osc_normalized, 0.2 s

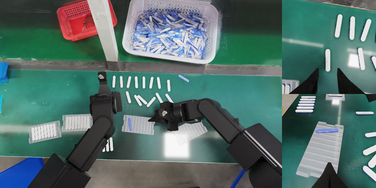R 500 8 18, 0 83 -56, 100 0 1, 0. L 586 158 57, 39 1 -92, 2 -100 0, 29. Camera 354 59 896, 28 -3 -96, -10 -99 0

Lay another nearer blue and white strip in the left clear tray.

[0.000, 0.000, 0.000, 0.000, 0.000, 0.000, 1.00, 0.002, -0.016, -0.071, 0.000, -0.008, -0.006, 0.41]
